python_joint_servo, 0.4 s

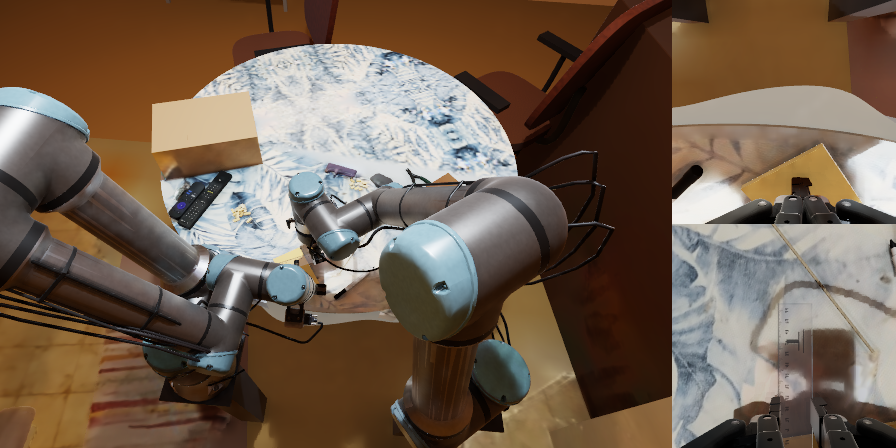R joints 126 -73 122 -138 -92 -79, 316 79 18, 1 -3 -100, -91 -42 1, 28. L joints -6 -112 162 -138 -68 -96, 214 97 19, 38 0 -93, 0 100 0, 0. Camera -177 4 952, 54 2 -84, 8 -100 3
right.servo_j([2.203, -1.268, 2.123, -2.416, -1.609, -1.371])
right.gripper.move(0.028)
left.servo_j([-0.097, -1.952, 2.820, -2.404, -1.187, -1.674])
left.gripper.move(0.000)

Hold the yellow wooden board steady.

right.servo_j([2.213, -1.282, 2.140, -2.421, -1.624, -1.360])
right.gripper.move(0.005)
